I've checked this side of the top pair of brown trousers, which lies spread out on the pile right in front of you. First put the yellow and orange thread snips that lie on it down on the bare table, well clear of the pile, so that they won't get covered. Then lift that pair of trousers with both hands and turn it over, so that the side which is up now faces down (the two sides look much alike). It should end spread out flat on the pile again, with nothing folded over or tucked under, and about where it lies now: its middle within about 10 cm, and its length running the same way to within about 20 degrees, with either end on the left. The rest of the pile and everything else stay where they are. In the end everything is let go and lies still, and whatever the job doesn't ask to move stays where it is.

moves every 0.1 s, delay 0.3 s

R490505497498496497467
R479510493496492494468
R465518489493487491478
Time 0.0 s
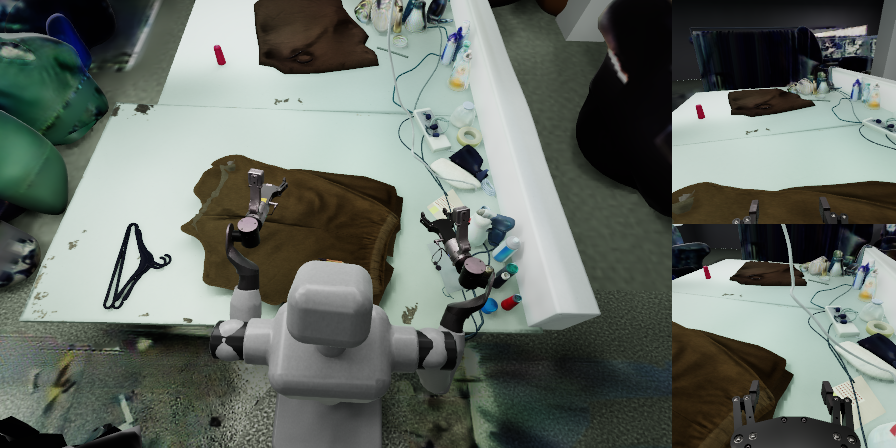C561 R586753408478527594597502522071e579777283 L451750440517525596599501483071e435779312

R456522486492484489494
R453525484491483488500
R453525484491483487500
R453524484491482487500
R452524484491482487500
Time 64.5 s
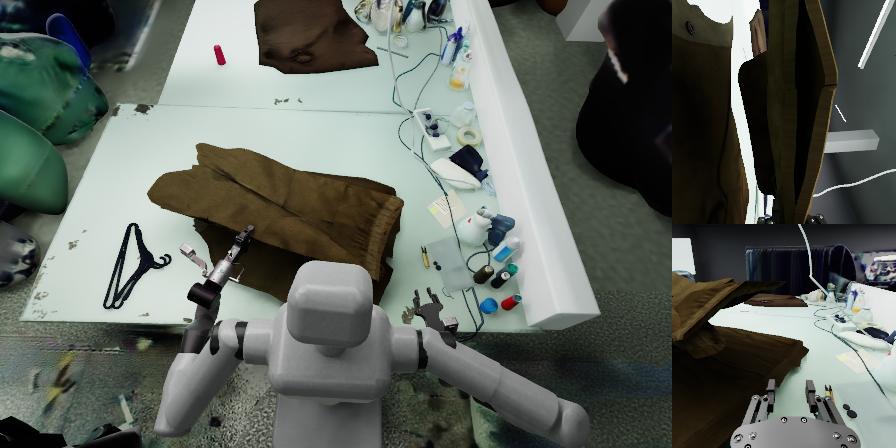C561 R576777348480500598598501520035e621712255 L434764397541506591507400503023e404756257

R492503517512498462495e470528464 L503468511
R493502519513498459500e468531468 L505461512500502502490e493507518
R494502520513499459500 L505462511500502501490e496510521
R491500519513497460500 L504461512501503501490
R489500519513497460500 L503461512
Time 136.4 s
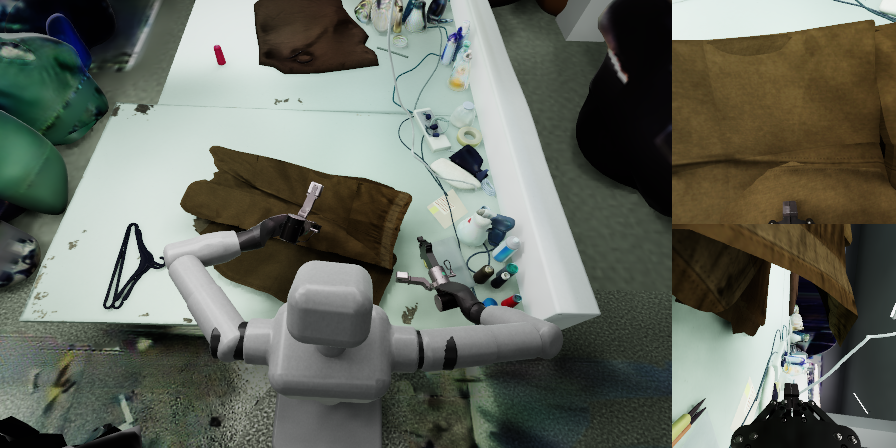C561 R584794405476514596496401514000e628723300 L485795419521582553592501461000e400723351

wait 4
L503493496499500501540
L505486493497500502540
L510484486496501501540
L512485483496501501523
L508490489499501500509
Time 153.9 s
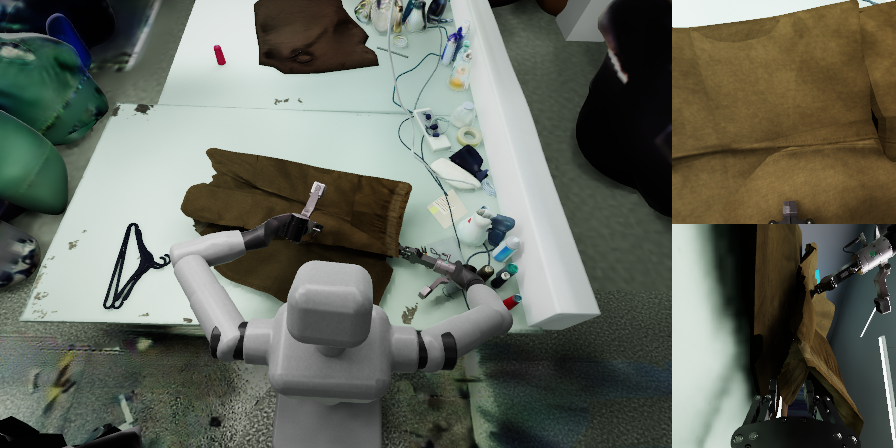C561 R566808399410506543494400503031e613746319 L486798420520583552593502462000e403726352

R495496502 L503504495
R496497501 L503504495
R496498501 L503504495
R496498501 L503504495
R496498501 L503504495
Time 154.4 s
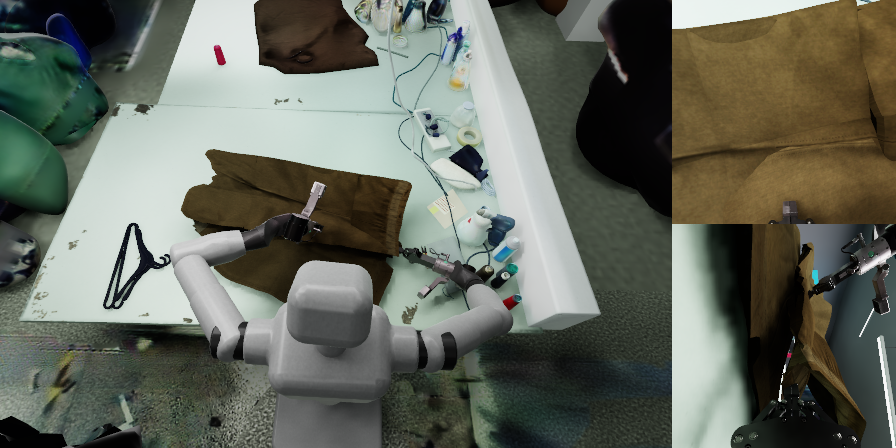C561 R565808399410506543495400503000e613746319 L487798420520583553593502462000e403726352

R496498501 L503504495
R496498501 L503504495
R496498501 L503504495
R496498501 L503504495
R496498501 L503504495
R496498501 L503504495
R496498501 L503504495
R496498501 L503504495
R496498501 L503504495
R496498501 L503504495
R496498501 L503504495
R496498501 L503504495
R504495499500499501532 L503504495
R511493498500499500532 L503504495
R511492501500500499525 L503504495
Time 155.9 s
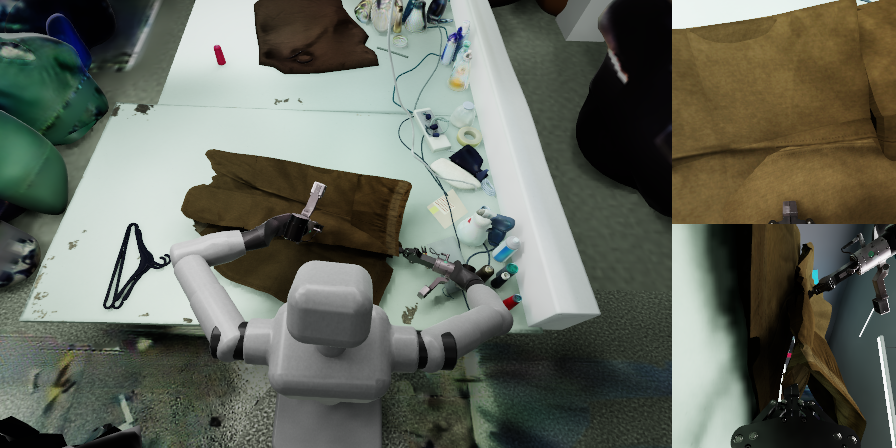C561 R565808399410506543495400503000e613745319 L487798420520583553593502462000e403726352

R509494504500501498507 L503504495
R506497503 L503504495
R504499501 L502504495
R497501502500500501500 L502504495
R492501505 L502504495
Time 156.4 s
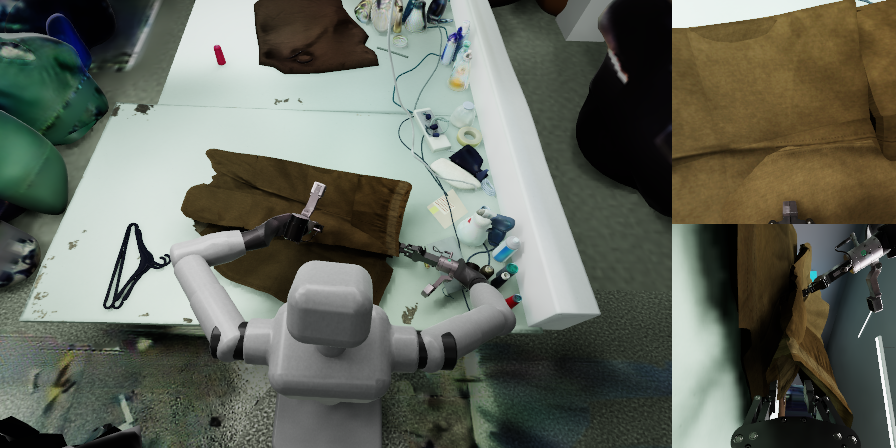C561 R568804399410505542495400503030e614744319 L487798420520583552592502462000e403726352

R489500506501500501500 L502504495
R488499506501500502500e495508499 L502504495
R486498505e494509499 L502504495
R487498503 L503504495
R486498502501499503500 L504504494
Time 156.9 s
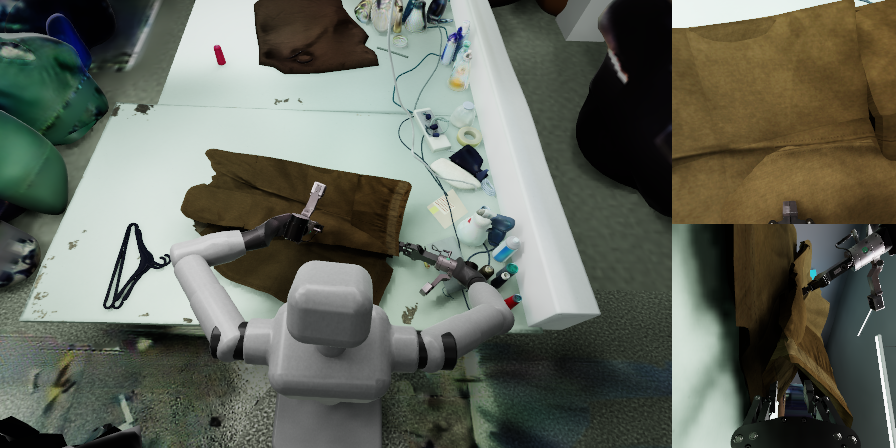C561 R567805401410505543496400502030e613745320 L487797420520583552592502462000e403726352

R485498502501498503500 L504504494
R484498502501498503500 L504504494
R484497503501499503500 L505504494
R485497502 L505504494
R487497501 L505505494
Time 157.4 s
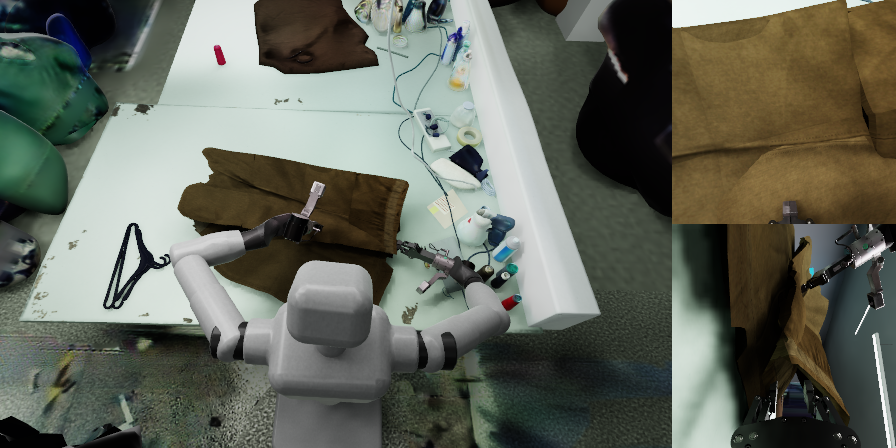C561 R565805403410503544497400502030e612747319 L486797421519583553593502462000e403726352

R488497500 L506505493498502499500
R489497499 L506504493498502499500
R489497499 L507504492498502499500
R489497499 L507505492498502499500
R489497499 L507505492498502499500
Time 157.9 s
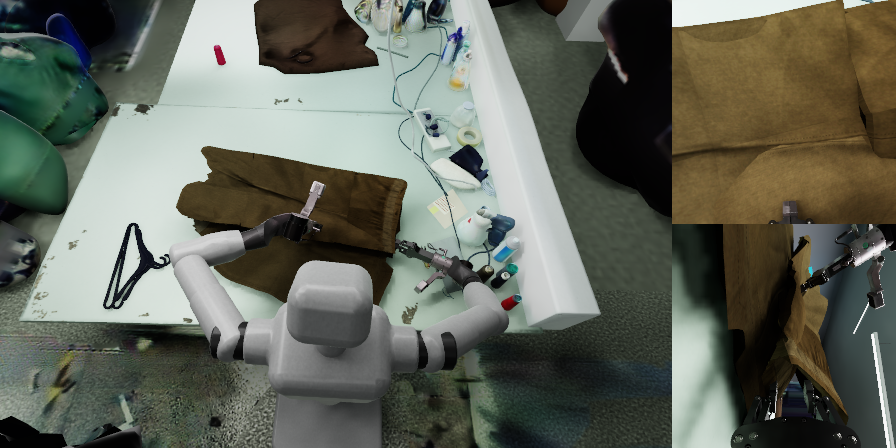C561 R563805404410502544498400501030e611747320 L486797421519583553593503463000e403725352

R490497499 L507504492497502499500
R490497499 L507505492497502499500
R490497499 L507505492498502499500
R490497499 L508504492498502499500
R490497499 L508504492498502499500
R490497499 L508505492498502499500
R490497499 L508505492498502499500
R490497499 L508505492498502499500
R490497499 L508505492498502499500
R498497496501498501515 L508505492498502499500
R506496493501498501515 L508505492498502499500
R513495493500500501510 L508498492498502499500
R518496494 L508492493498502499500
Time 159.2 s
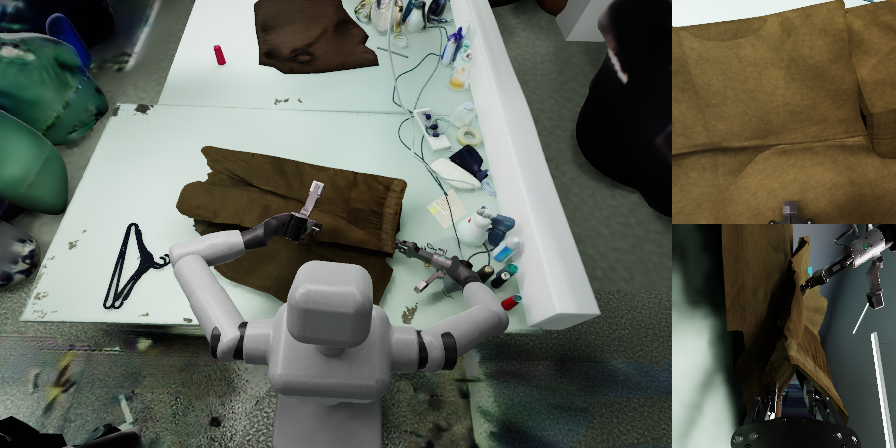C561 R563804403410502544498400501032e611747320 L485797421519583553593503463000e403725352

R516496496499503500500 L505480495497501500500
R510497498499504499500 L502472499497500501500
R507498498500504499500 L503469503499500500500
R505499498e503502490 L503473504500501500500
R503501498e501504493 L503477503
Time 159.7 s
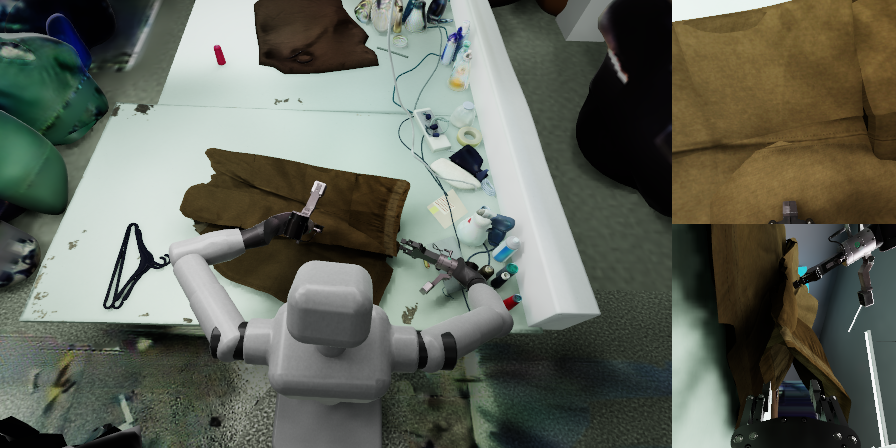C561 R568801401411500545501400501045e613746318 L487795418519586548592501462000e403724352

R503500499 L503479504500500500500
R502501499 L502482503
R502502499 L502484504
R502502499 L502486504
R502502499 L502486503500500500500
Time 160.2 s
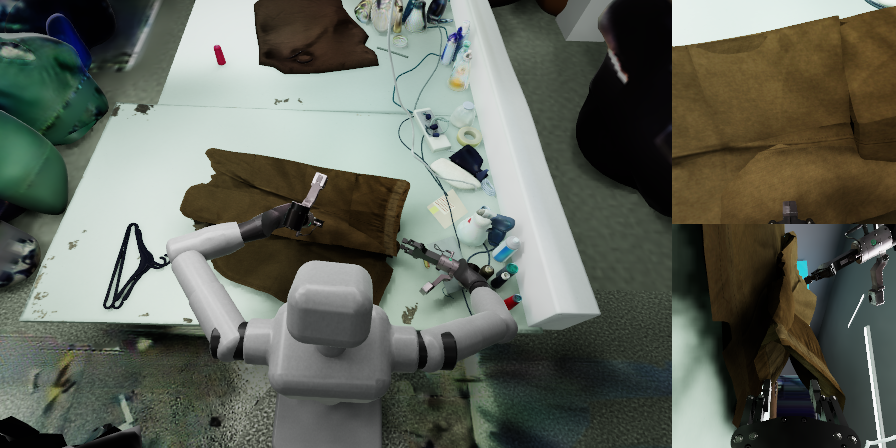C561 R569800401412499547501400500045e615746314 L487786418518587545592501461000e403720354

R503501499 L502486503
R502501499 L502486504e501499501
L501490504
L502494502
L502496501
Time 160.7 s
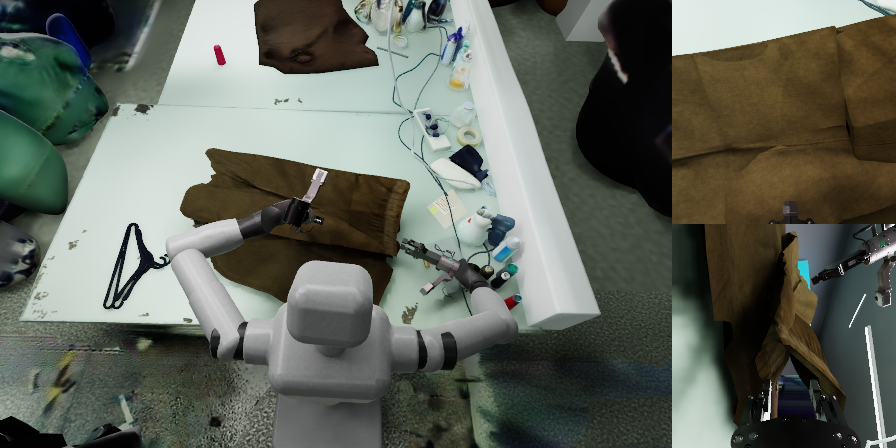C561 R569800401412500547500400500045e615745314 L487781418518588545592501461000e404718354

L502496502
L502496502
L502496502
L501496501
L501497501
L501498501
hold
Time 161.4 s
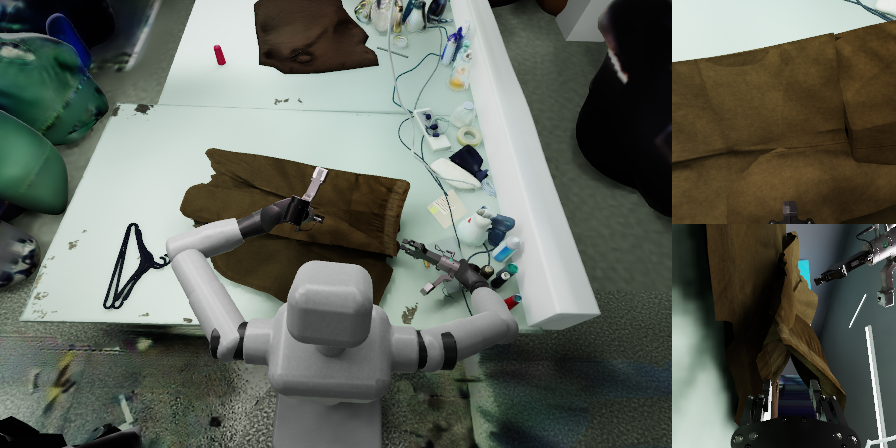C561 R569800401412500547500400501045e615745314 L487780418518587545592501461000e404718354

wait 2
R502501509505502497500
R503502517510503494500
R502501524512504493500
R501500526513505493500
R494500519508503496500
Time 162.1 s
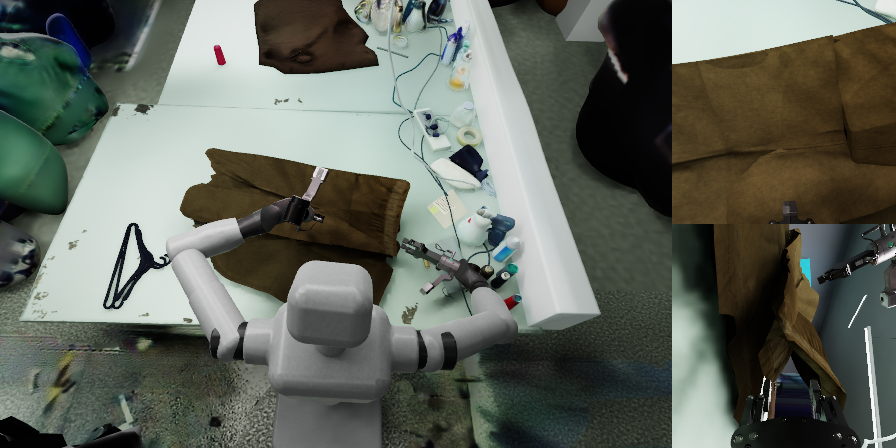C561 R570801403413501549497400496045e615746315 L488779418518587545592501461000e404718354

R487500512
R482498509
R480497508
R481498506
R484500504
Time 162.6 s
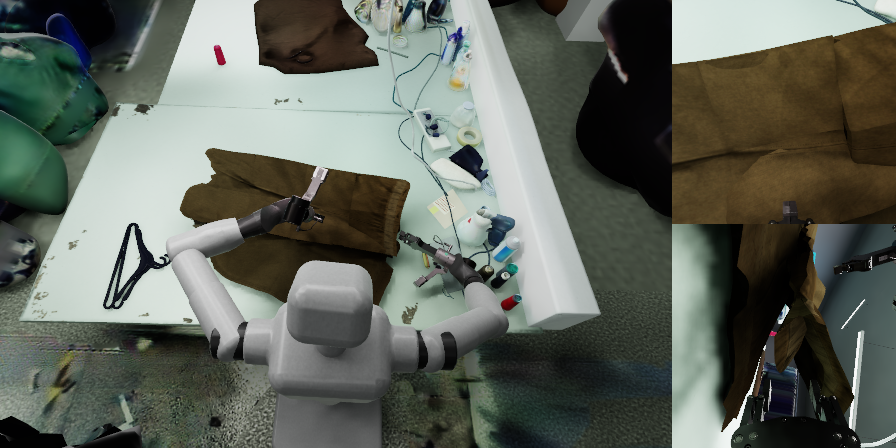C561 R567802412415501553488402484045e611748318 L488779418518587545592501461000e404718354

R488501497500499500500
R491503492500498500500e499506494
R495504490500498500500e499506493
R497503491500498501500
R497502491
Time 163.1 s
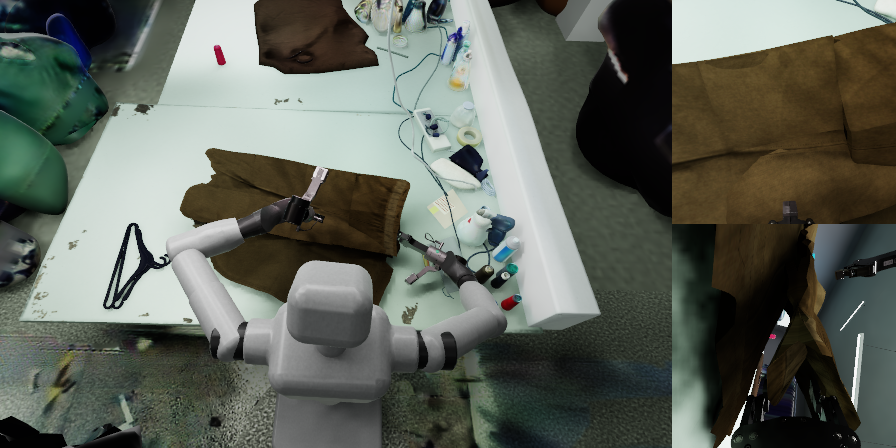C561 R560802413415501552488402483045e610749318 L488779418518587545592501461000e404718354

R499502494
R499503494499499500500
R499503493
R498502492500498501500
R498502494
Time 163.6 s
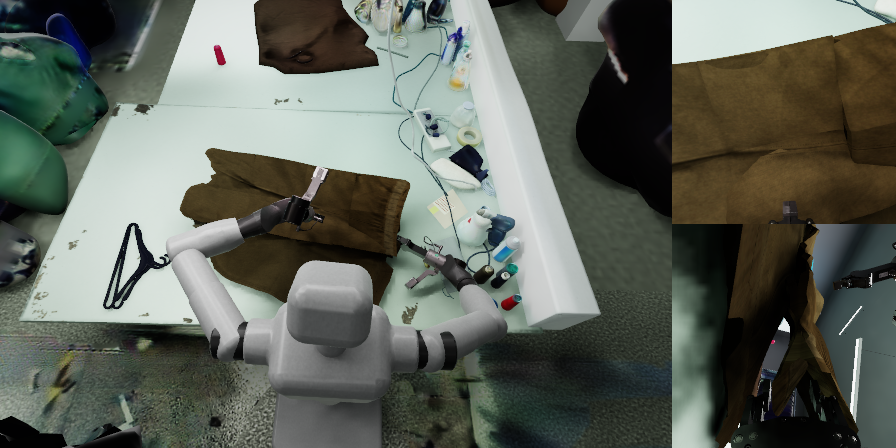C561 R559803409414501550489402483045e610751316 L488779418518587545592501461000e404718354

R499502498
hold
hold
hold
hold
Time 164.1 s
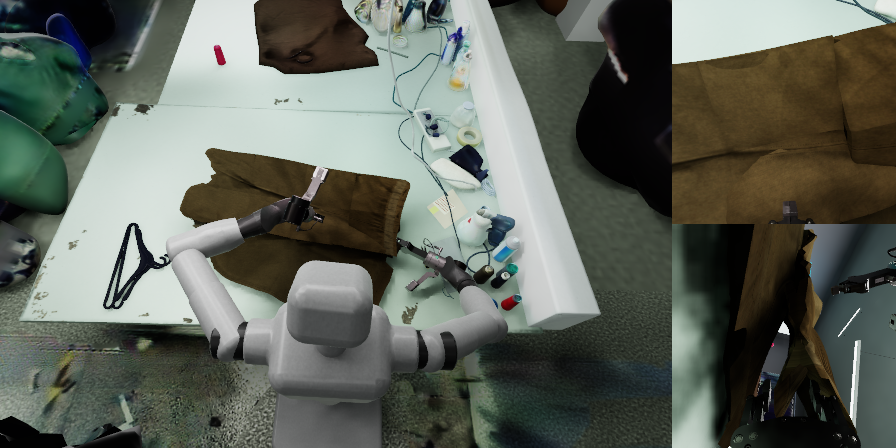C561 R559803407413500549490402482045e611751316 L488779418518587545592501461000e404718354

hold
hold
hold
hold
hold
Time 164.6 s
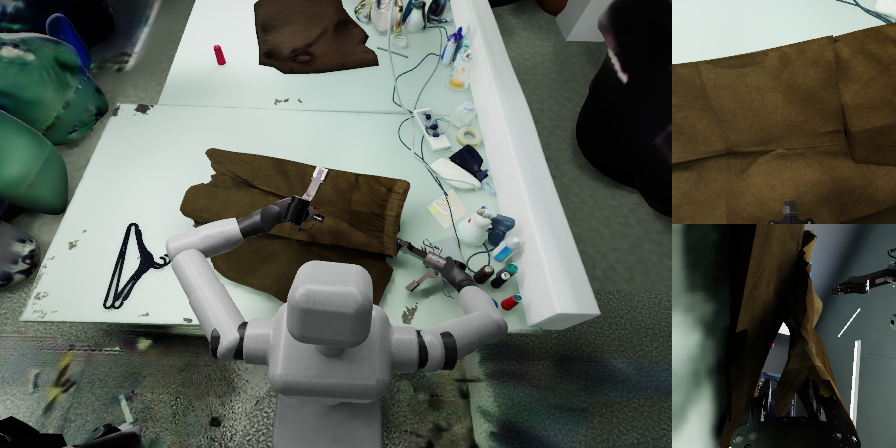C561 R558804407413500549490402482045e611751316 L488779418518587545592501461000e404718354

hold
R500498497501500501500
R500497495502500503500
R501498495
R501500498500500501460
R500500500500500500460
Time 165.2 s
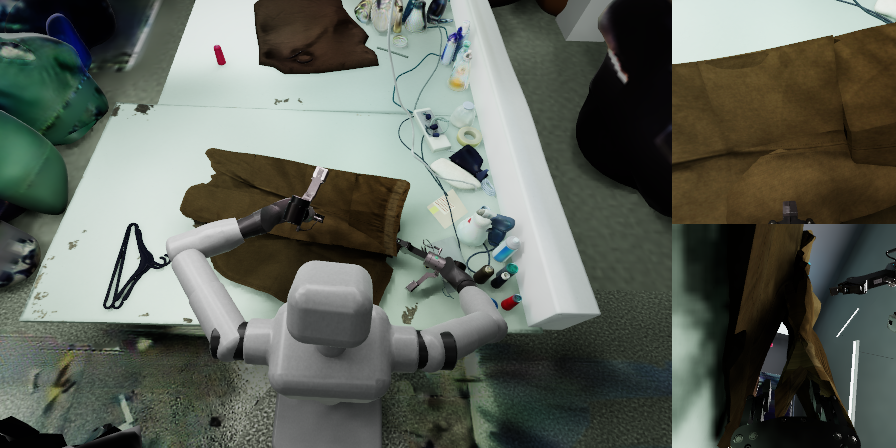C561 R558803406413498549491402481045e611751316 L488779418518587545592501461000e404718354

R500500500500500500466
R500501500500500500478
R500501500500500500478
R500500500500500500478
hold
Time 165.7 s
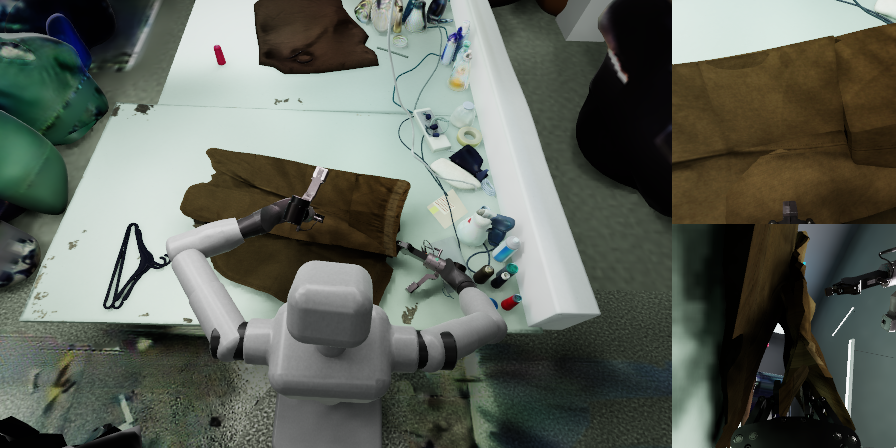C561 R558803405413497549493402481022e610751315 L488779418518587545592501461000e404718354

hold
hold
hold
L506492521498500501500
L513484542496500502500
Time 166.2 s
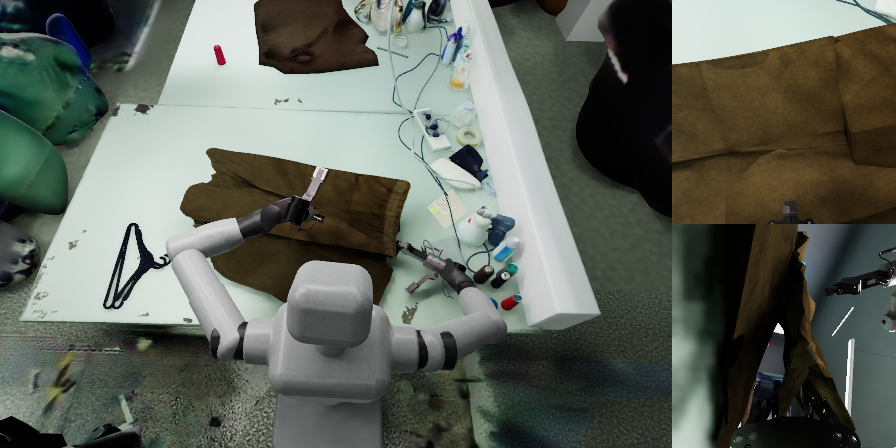C561 R558803405413496549493402481022e610751315 L488779418518587545592501461000e405718355

L518490555496500502500
L518503555496500501500
R500495500 L511518535
R500490500501500499490 L504526517
R500482499508500498490 L501528503
R499477498515500498490 L500523499
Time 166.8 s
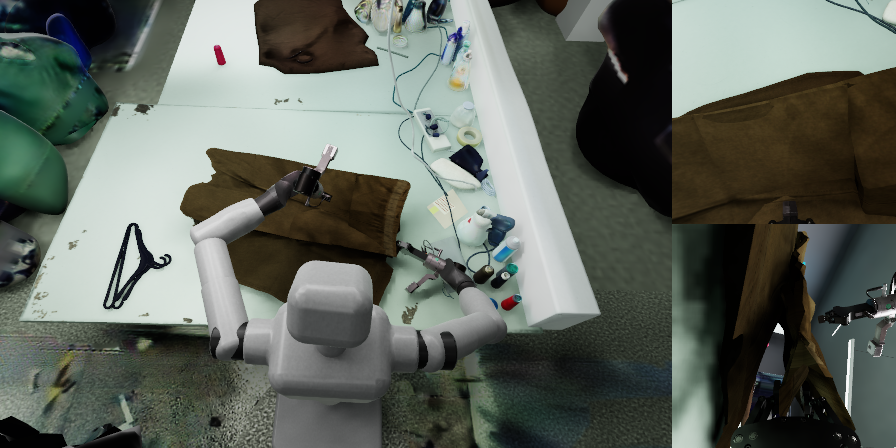C561 R558802405413497549493402481022e611751315 L494777439517590540592500461000e420716363

R499474496518500498490 L500512498
R499473495519500497481 L499507498
R500472495519500496482 L499503499
R500471495519500497482 L499503499
R499471494519500497490e504499491 L499503498
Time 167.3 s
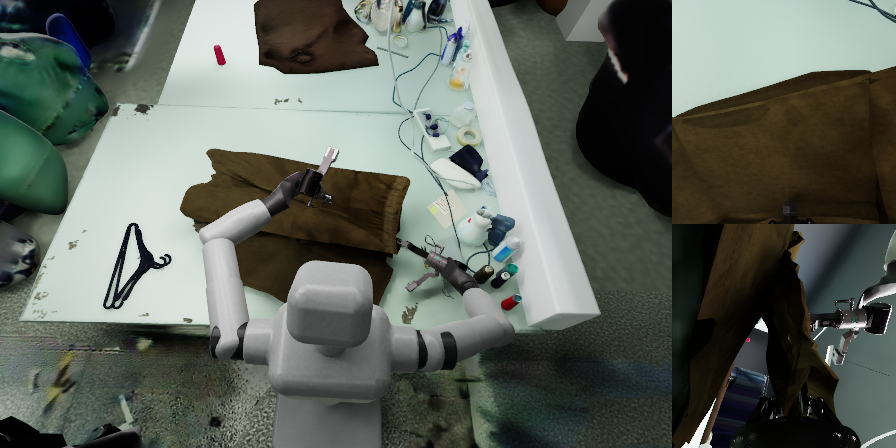C561 R558793404412490547489409461018e614748312 L495786442517590540592500461000e425719364

R499472493520500497490e504499491 L499503498
R499473493518500498490 L500503499e500493501
R499477493515500498490 L500502499e501492501
R499483495511499499490
R500488496507499499490
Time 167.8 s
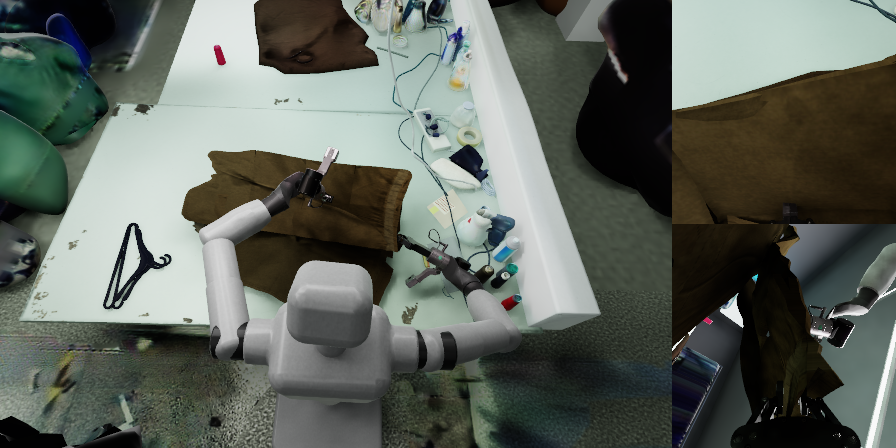C561 R557780401411481542483427433016e617746308 L495786442517590539592500461000e425719364

R500492499504500500490
R501494500
R500497500
R500497501
R500496501
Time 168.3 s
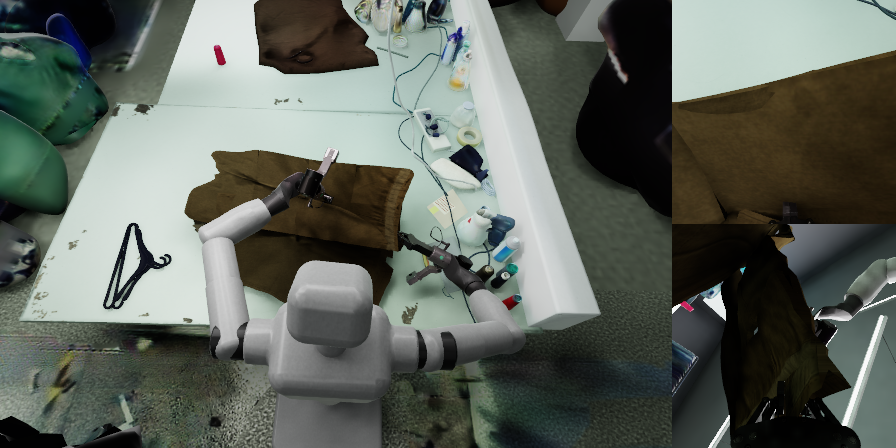C561 R557775399411478539482437424015e618745307 L495786442516591539592500461000e425717364

R501496501
R501497501
R500498500
hold
hold
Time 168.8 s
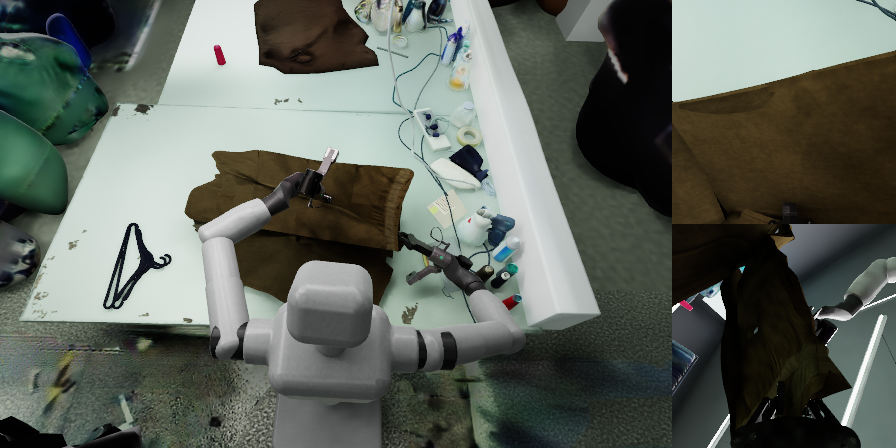C561 R557774399411478539482437424015e618745307 L495786442516591539592500461000e425717364

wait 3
L501490501
L503480502
L508478510
L512481516
L512494515
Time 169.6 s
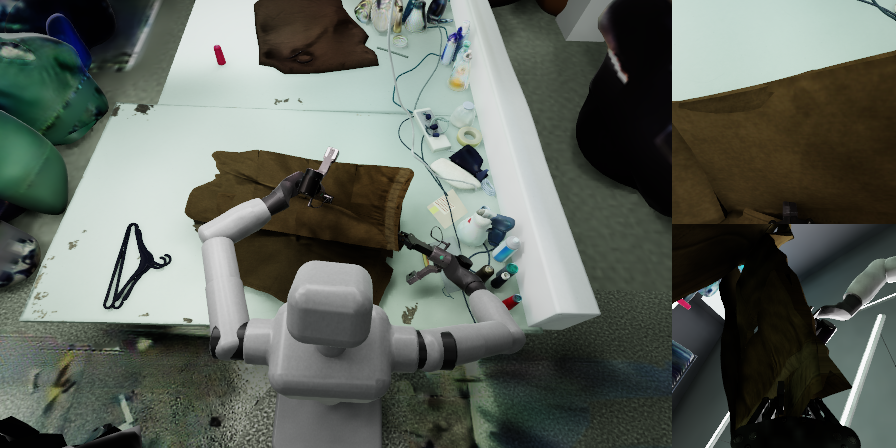C561 R557774399411477539483438424014e618745307 L495785441516591539592500461000e426716365

L510503513
L506511507
L503516503
L501516501
L500514499e503499501
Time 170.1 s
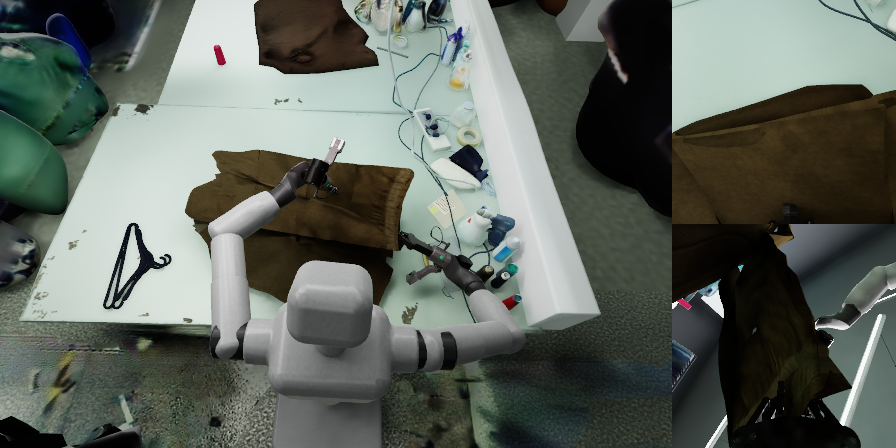C561 R557774399411477539482438424014e618745307 L501781448517590540592500461000e433714366

L499509499e502497500
L497504500
L498501501
L498501501
L498500501
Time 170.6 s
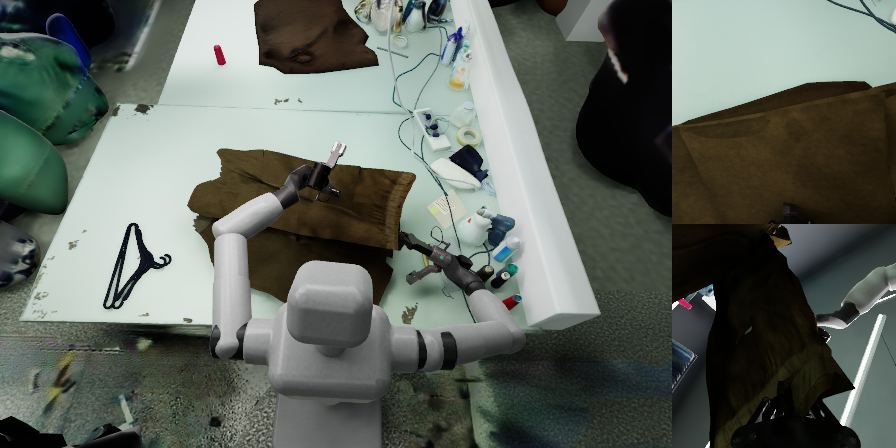C561 R557774400411477539482438424015e618745307 L501785448517591539592500461000e435715367

L498500501
hold
hold
hold
hold
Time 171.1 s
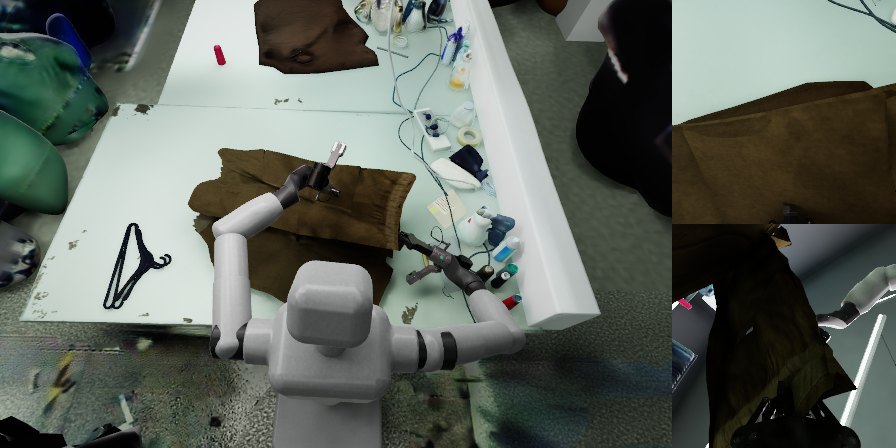C561 R557774400411477539482438424015e618745307 L501785448517591539592500461000e434714367

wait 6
L496485497502500500500
L493470493504500499500
L487451486507501496500
L480441479509501495500
L466453470515511500500
